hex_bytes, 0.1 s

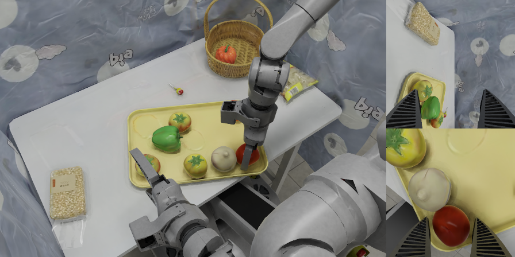R 168 868 559, 0 100 0, 27 0 96, 88. L -120 721 410, -50 38 78, -21 -93 31, 119. Camera 906, 0 80 60, 100 0 0

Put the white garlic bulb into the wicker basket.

8008027578027F77FA434800800800800800800021
